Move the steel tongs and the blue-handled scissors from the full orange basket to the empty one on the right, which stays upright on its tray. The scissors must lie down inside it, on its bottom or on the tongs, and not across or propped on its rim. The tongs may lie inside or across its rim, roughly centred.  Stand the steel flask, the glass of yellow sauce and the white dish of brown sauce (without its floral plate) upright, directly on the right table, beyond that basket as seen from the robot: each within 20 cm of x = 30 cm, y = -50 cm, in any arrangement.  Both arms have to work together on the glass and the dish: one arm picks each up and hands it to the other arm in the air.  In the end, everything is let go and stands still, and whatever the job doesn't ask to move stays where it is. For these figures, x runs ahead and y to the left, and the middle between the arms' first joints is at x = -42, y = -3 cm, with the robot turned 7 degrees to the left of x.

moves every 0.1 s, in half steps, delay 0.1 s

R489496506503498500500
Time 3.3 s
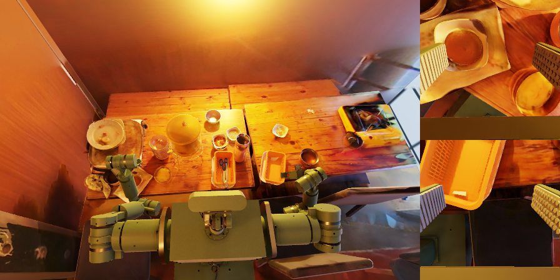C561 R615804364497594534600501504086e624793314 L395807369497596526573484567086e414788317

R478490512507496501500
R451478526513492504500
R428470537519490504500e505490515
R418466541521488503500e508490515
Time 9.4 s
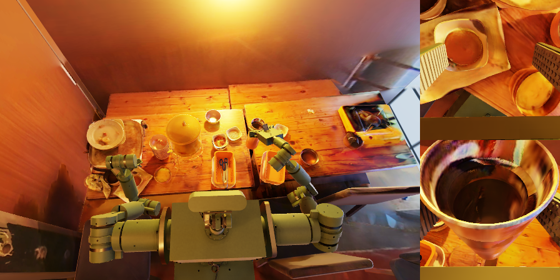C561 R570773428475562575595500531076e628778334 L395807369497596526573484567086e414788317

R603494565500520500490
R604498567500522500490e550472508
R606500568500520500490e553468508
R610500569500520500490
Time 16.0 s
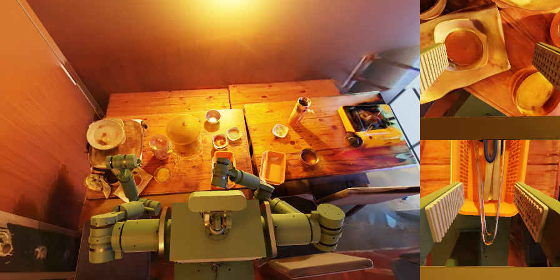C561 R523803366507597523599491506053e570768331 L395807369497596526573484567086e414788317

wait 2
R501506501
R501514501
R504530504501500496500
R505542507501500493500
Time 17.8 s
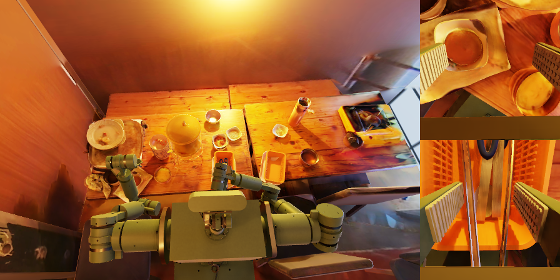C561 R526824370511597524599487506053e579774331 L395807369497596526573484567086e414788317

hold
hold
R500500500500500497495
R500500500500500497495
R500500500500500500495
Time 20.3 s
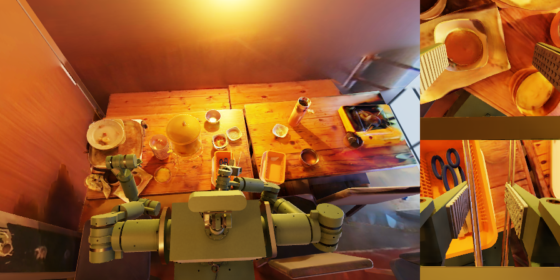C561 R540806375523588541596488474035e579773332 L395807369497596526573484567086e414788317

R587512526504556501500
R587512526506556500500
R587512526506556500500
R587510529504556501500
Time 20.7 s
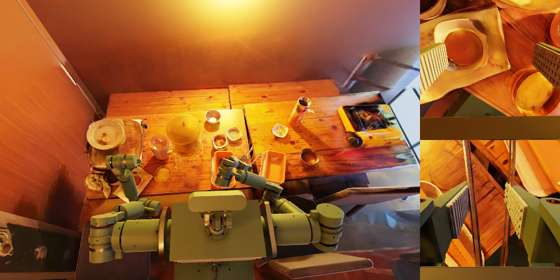C561 R559809381538587532576490436035e583774333 L395807369497596526573484567086e414788317

R587510529504556501500
R587512526504556501500
R587512526504556501500
R586510528507556501500
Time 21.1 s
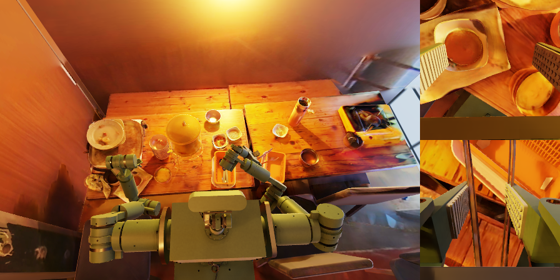C561 R577811387547587516542494410035e588774336 L395807369497596526573484567086e414788317

R586510528507556501500
R583510525504554501500
R580508525504552501500
R557506518503536500500
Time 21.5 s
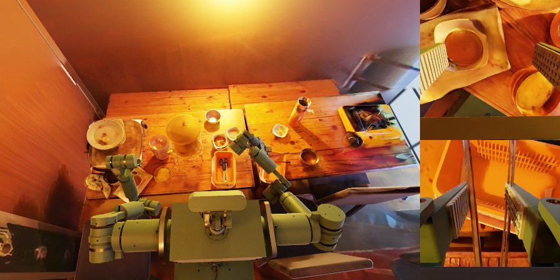C561 R596814393550587499502498400035e593771341 L395807369497596526573484567086e414788317

R536504511501522499500
R517502505500512500500
R504498501
hold
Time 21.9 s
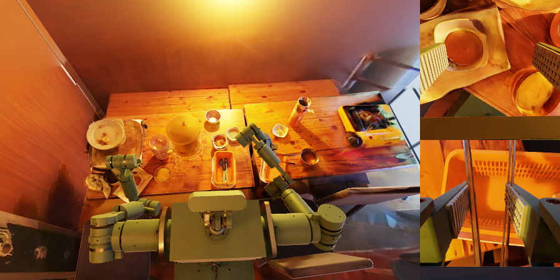C561 R602814395549587493487499401035e596768344 L395807369497596526573484567086e414788317

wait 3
R500504500
R501506499
R500514497
R500520497
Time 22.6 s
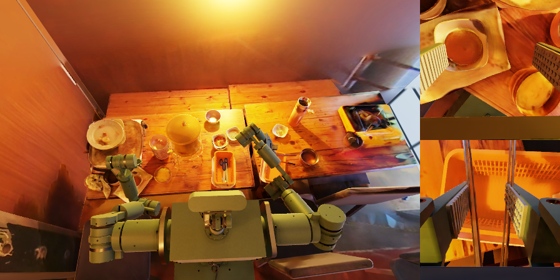C561 R602815395549587492487499401035e596768344 L395807369497596526573484567086e414788317

R503522497
R503522497
R501522496
R501522496
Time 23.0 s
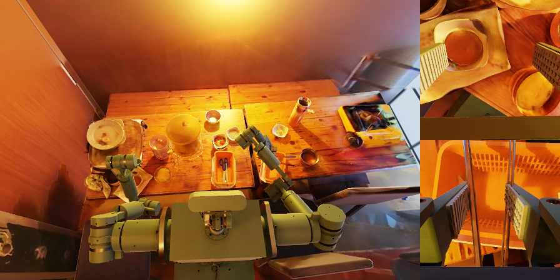C561 R602820394549587492487499401035e596770342 L395807369497596526573484567086e414788317

R503516497
R501508499
R500504500500500500521
R500502500500500500521
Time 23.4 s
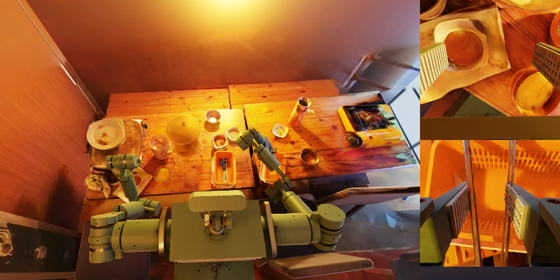C561 R603822394549587492487499401037e597772341 L395807369497596526573484567086e414788317

R500500500500500500517
R500500500500500500506
hold
hold
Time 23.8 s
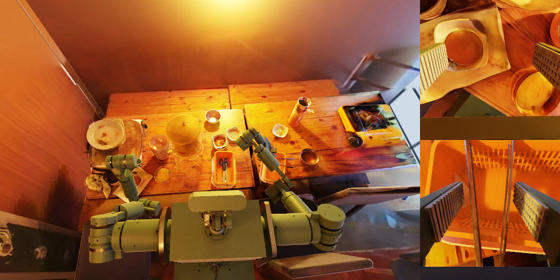C561 R603823394549587492487499401054e596772341 L395807369497596526573484567086e414788317

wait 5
R497494500
R493486502
R482470502
R473458502
R463460501500490503500
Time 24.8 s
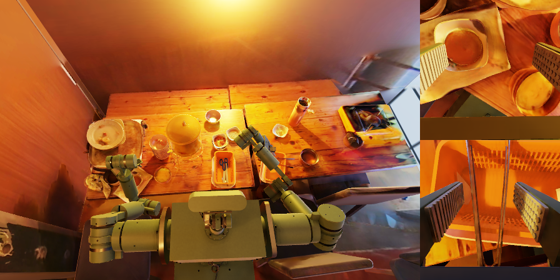C561 R600818394549587492486499401054e594770342 L395807369497596526573484567086e414788317

R457466496499482504500
R447478486497470503500
R438488481496458504500
R434496477496454504500
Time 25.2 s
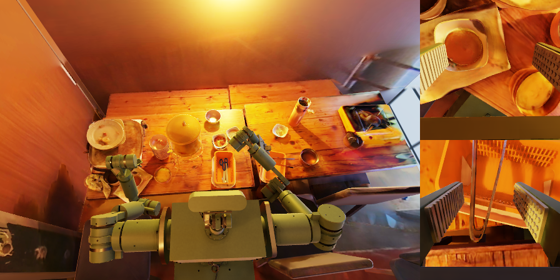C561 R590812392548588500504497400054e590769342 L395807369497596526573484567086e414788317

R431498474496452504500
R431500474495452506500
R431500474495452506500
R431498474496450504500e482518472
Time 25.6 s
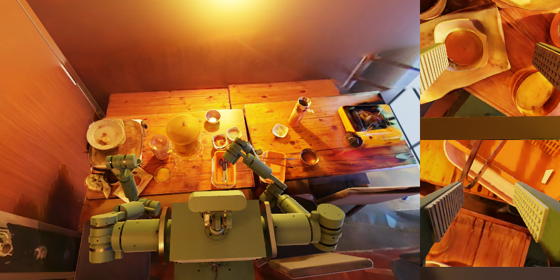C561 R575811387542590513540495408054e587773337 L395807369497596526573484567086e414788317

R431498474496450504500e483518474
R431500472495452506500
R431500472495452506500
R431500474495452506500
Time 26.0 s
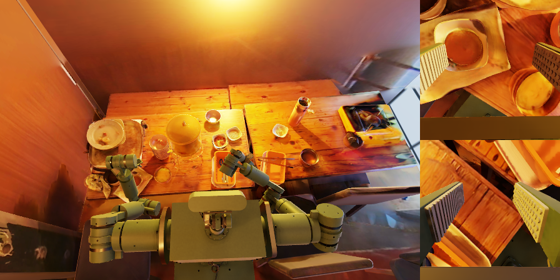C561 R560811381532592524571494430054e584776332 L395807369497596526573484567086e414788317

R431498474496450507500
R432498473497450506500
R432498473496452504500
R431498474495452506500
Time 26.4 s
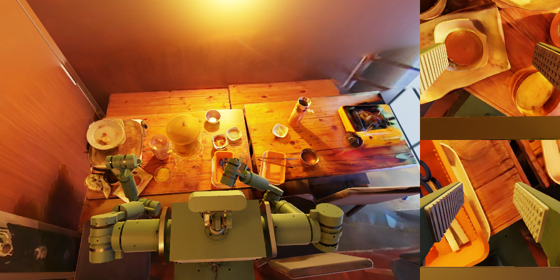C561 R545811375517594530592496461054e583777330 L395807369497596526573484567086e414788317

R431498474495452506500
R435498473496454504500
R438498476496456504500
R455498483497468503500
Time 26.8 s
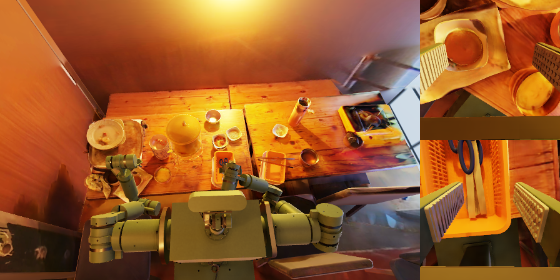C561 R530811370503595530600499496054e582777330 L395807369497596526573484567086e414788317

R474498490500482503500
R488500495500492500500
hold
hold
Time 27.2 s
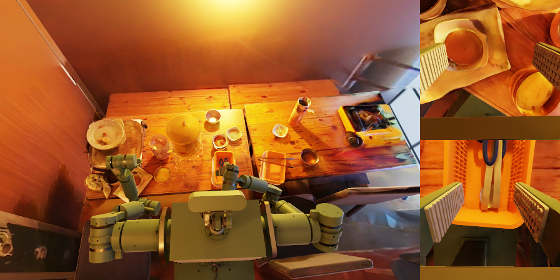C561 R525810368498596529600500507054e582776330 L395807369497596526573484567086e414788317

hold
hold
R500506503
R500512506
R502528510
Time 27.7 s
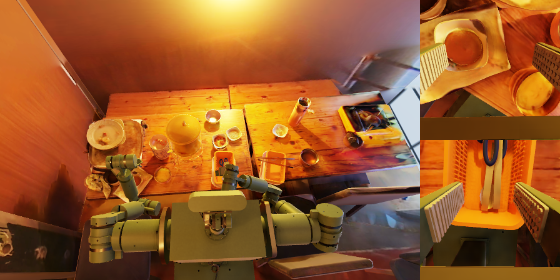C561 R525811368498596529600500508054e582776330 L395807369497596526573484567086e414788317

R502540513
R502544513
R502542513
R502536510
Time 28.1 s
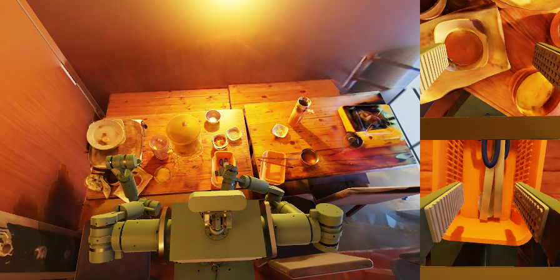C561 R525819371498596529600500508054e585779329 L395807369497596526573484567086e414788317

R503532508
R500530508
R500528508
R502520504
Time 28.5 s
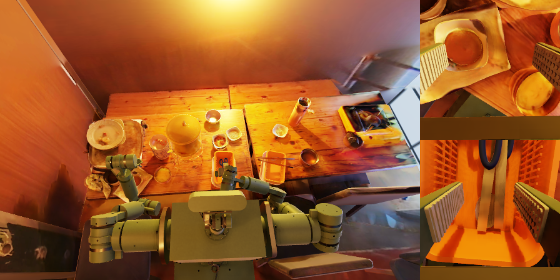C561 R525826373498596529600500508054e588780328 L395807369497596526573484567086e414788317

R501512501
R500506503
hold
hold
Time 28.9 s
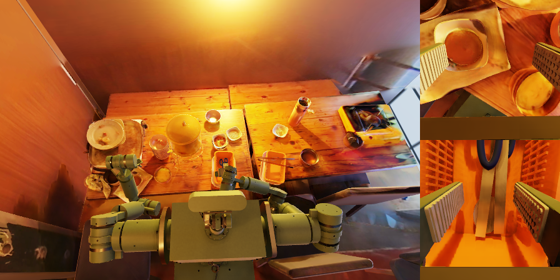C561 R525828373498596529600499508054e589781328 L395807369497596526573484567086e414788317

hold
R500500500501500501494
R500500500501500501494
R501500499500500500494
R500500500500500500487
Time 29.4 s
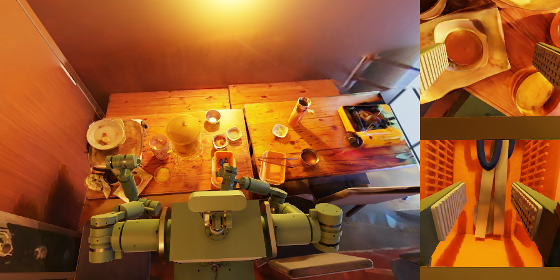C561 R526828374498596530600500508048e589781328 L395807369497596526573484567086e414788317

R499500499499500501487
R499500499499500501487
R500500500500500500494
R500500500500500500494
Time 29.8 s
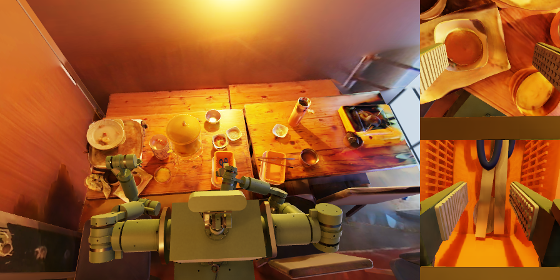C561 R525828373497596529600500508045e589781328 L395807369497596526573484567086e414788317

R500490503500500500494 L494504495504502496494
R502480504500500500504 L487510491505504491494
R500458508 L472520480511508483487
R499442513 L461528472516510477487
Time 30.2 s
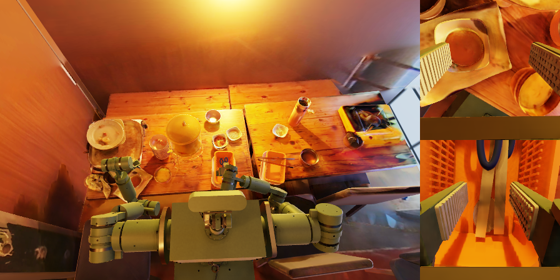C561 R526825374498596529600500508045e588780329 L393808368503595530574478564078e413790314

R510440512500502500500 L455532466519510474487
R523444510499504499500 L453532465520512472487e486510468
R551460501496508499500 L452532464520510472487e478506477
R576474491494510500500 L453532465519510471487
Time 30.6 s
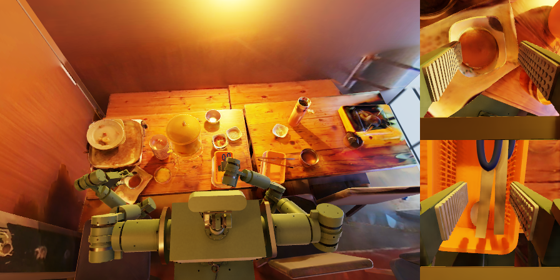C561 R530813376499596528600499505045e587776333 L384815361525587542573454551057e408793306

R594486486493514499500 L453532465517510472487
R603492483491516498500 L453530468519510474487
R603494480491516498500 L467520477515506481487
R603494480493516499500 L480512484508504488487
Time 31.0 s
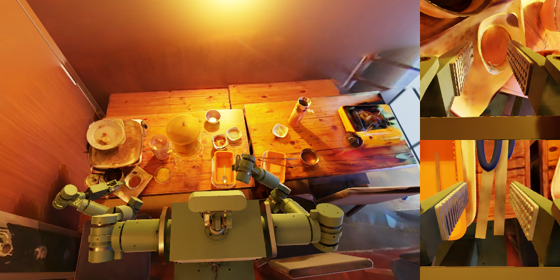C561 R551810373503597522600497496045e595779333 L375821355545574550565434538035e399794302

R602496475493514499500 L491506492503502494490
R601498471493514499500 L497502497500500500493
R598504465496512499500
R597506459497510500500
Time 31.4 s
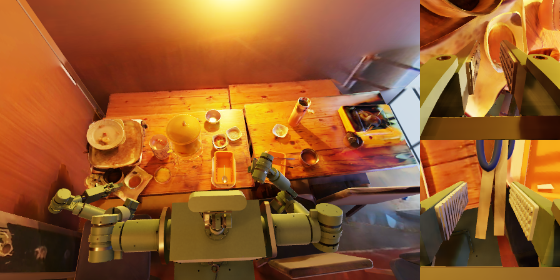C561 R573809367507598517599496485045e604783330 L373822353548571551564431536022e396794300

R590508455499510501500
R585510453500508500500 Le494504489
R561510466 Le494504489
R537506480500504500500
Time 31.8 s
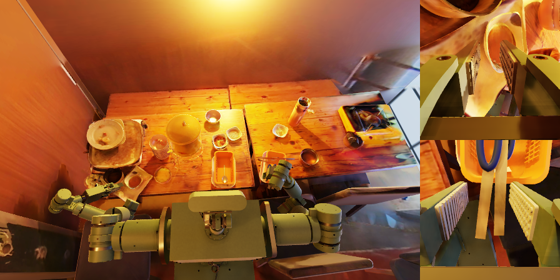C561 R591811358508599515598496480045e615789323 L373822353548571551564432535022e396794299

R518502489e525500496
R504500496e517496502
hold
hold
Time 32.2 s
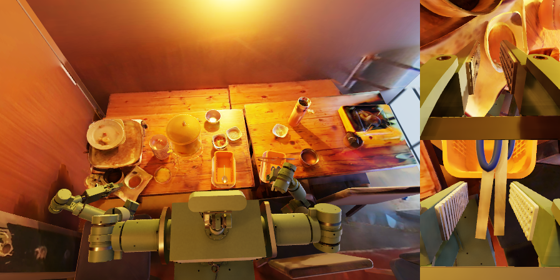C561 R595811356508599515597496478045e619789322 L373822353548571551564432535022e396795299

hold
R500502503496500502500
R502502504490500502500
R503504506480500504500
R503506508472500507500e513478533
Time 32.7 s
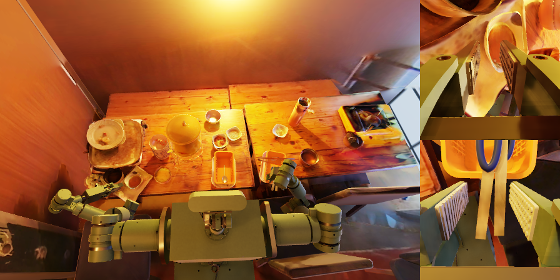C561 R595812356507599509598495478045e619788323 L373822353548571551564432536022e396795299

R505508515472502507500e525474534
R508510521475502507500
R510514531485500505500
R511518541493502502500
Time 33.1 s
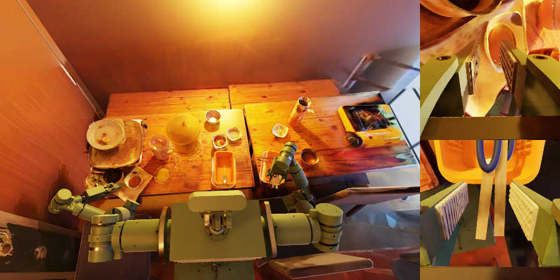C561 R596814360502600490598496479045e622784330 L373822353548571551564432536022e396795299

R513520542e540478515
R513520545e539478514
R516518545 L503506506
R513514542 L507510510
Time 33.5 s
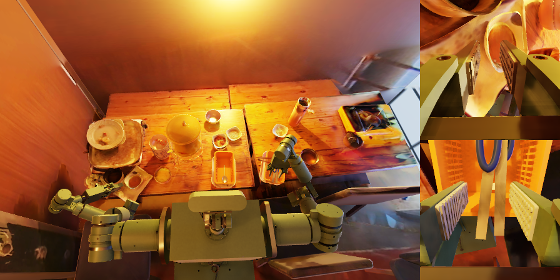C561 R598818369501599488598496478045e629780333 L373823353548571551564432536022e396795298

R513514536504500498500 L515520514
R511516532508498497500 L519528518
R506522520518498495500 L520526516
R505526510528500493500 L519524515
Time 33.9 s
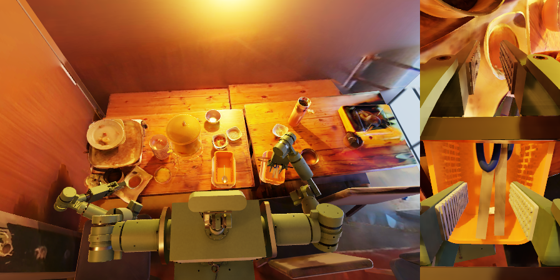C561 R600822377503600494598496479045e631779332 L376827357548571551564432536022e400796297

R504528501528498493500 L516522515
R503528497525498493500 L515520514
R501524499515500495500 L510516510
R501518499508500497500 L509510505
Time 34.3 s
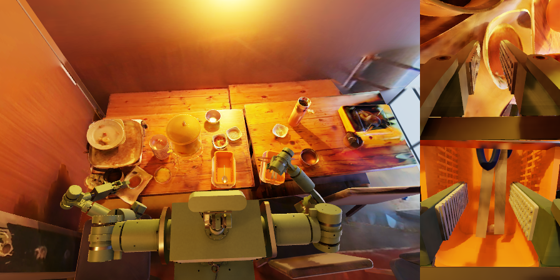C561 R601827378507599513598496479045e636784323 L379831360548571551564432536022e404796297

R501508499504500498514 L506504503
R501504499500500500510
R500500500500500500508 Le493502493
Le493502493
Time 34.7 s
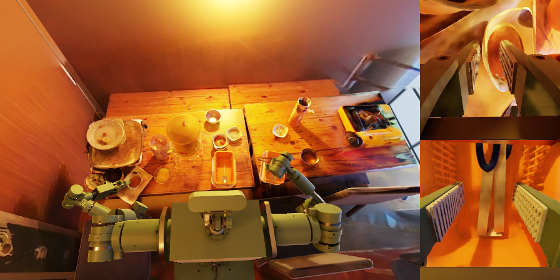C561 R601829378508598516598495478053e637785321 L380832360548571551564432536022e405796296

hold
hold
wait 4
R500496500 L500500500500502500494
R500490500 L500500500500502500494
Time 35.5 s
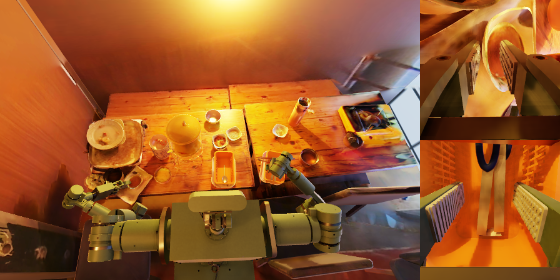C561 R601829378508598516598495479053e637785321 L380832360548571551564432535021e404797295

R500476500 L499500501500500500489
R500464500 L499500501500500500492
R499460501 L500500500500500500493
R499458504 L500500500500500500495
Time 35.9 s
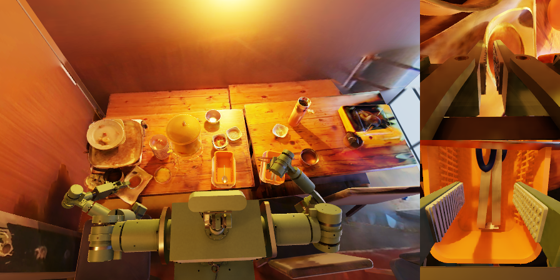C561 R601823378509598516598495479053e635784324 L380832360548571551564432535006e404797295

R497456503 L500500500500500500495
R499458501
R492460500500498506500
R483462498500498508500 L500500500500500500504
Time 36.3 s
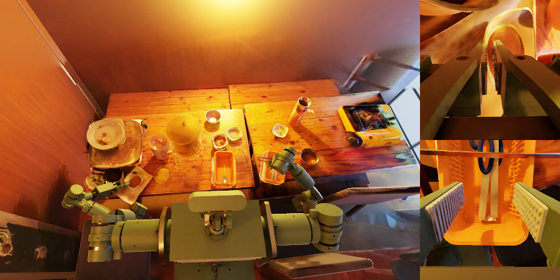C561 R601814378508598516598496479053e633781329 L380832360548571551564432535005e404797296

R474464495500498511500 L500492494
R467466491499496513500 L501484490500502500500
R456470489499494518500 L504468481500508500500
R447472486498492523500 L505454474500510500500
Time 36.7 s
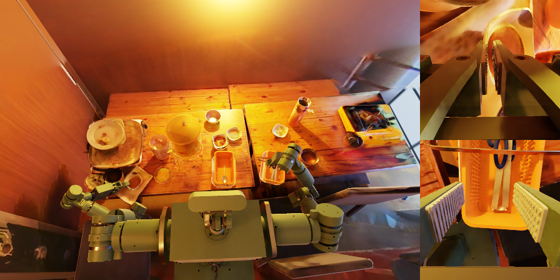C561 R595807376498599515598505481053e629780332 L380830358549571550564432534005e403796296

R444474484497492524494 L518446478501518501500
R443474485498492526494 L532444483501526501500
R441474484498492526494e492502500 L552442494500532500500
R441474484498492526488e494502500 L568442503500538500500
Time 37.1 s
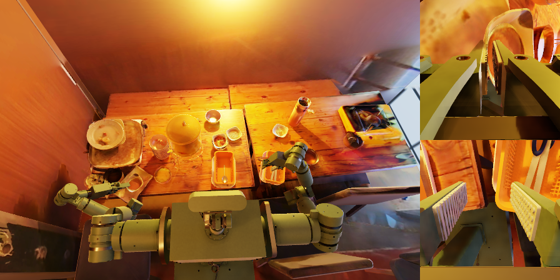C561 R583801372479597513597522487047e624781333 L386818354557571541569432524005e398794301

R443474485498492526488 L581448507503536500500e500488530
R441476484497492527488 L590454509503532500500e512494519
R441476484495492526490 L601466509500528500500
R443474482497492524491 L607470514500524500500
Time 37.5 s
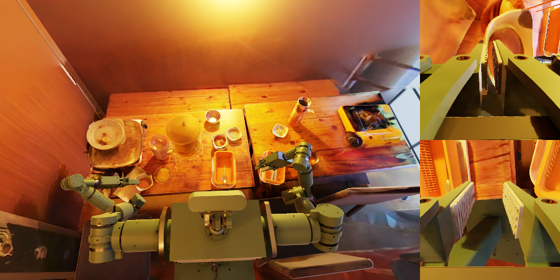C561 R570796369460591509591541492030e621782332 L405808355565571525573431505005e400792308

R441474481498492526493 L614476515500518500500
R440474483498492526500 L621482517503514500500e549510488
R444476484497492524500 L622484515501514499500e543512480
R447478484498494523500 L622488509500514500500
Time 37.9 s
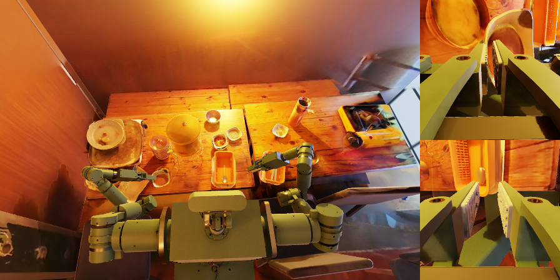C561 R557790365443582504582557497021e616785330 L430803359568571517573431495005e412791310

R464484489498496517500 L622486512500510500500
R477490492499496510500 L624488511500508500500
R489496498 L624490511500506500500
L623490508e550500484
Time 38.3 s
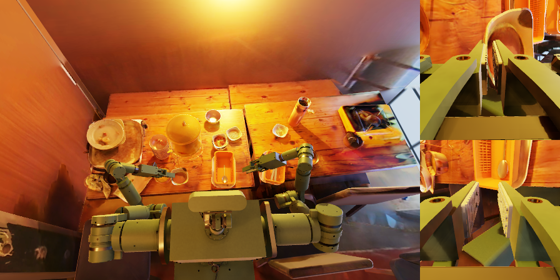C561 R550787363435576502576565498021e613786328 L456800362569571513572432491005e425791308

L623492508e545500481
L622494507
L623494505
L625494506
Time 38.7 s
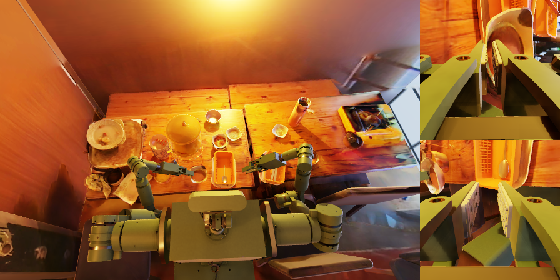C561 R550787363435576502576566499021e613786328 L482799364569571513572432490005e435791304

L623494508e516496501
L622494507e503496511
L613498507
L611496507
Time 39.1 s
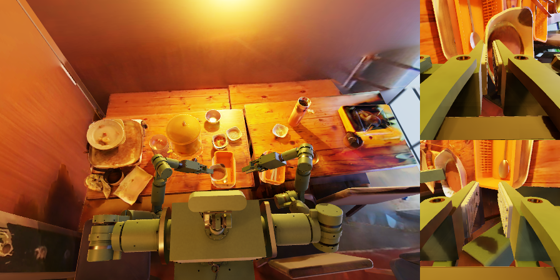C561 R550787363434576502576566499021e613786328 L509797366569571512572431490005e440789304

L581494504e501488525
L550496502e480496530
L519502504
hold
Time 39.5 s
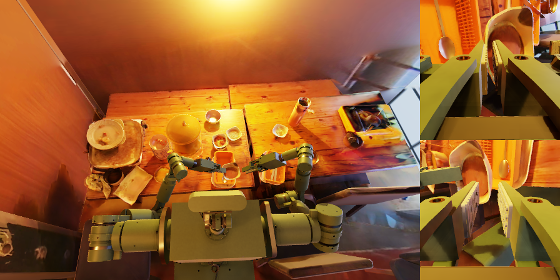C561 R550787363434576502576566499021e613786328 L524797367569571512572431490005e441787308

hold
hold
R494504500
R489510500
R482520499 Le475502518
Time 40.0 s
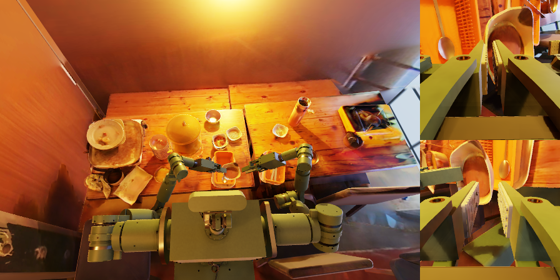C561 R549788363434576502575566499021e613787327 L524797367569571512572431490005e441787308

R476526500 Le468502522
R476528500
R477526498
R480522498
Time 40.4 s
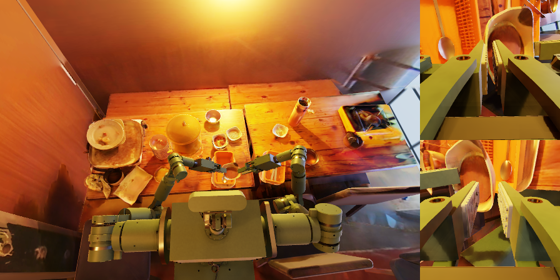C561 R544793364434575502575566499021e611789323 L524797367569571512572432490005e437788311

R482522499 Le481500515
R487516499 Le475500518
R493510499
R496504499500502500494
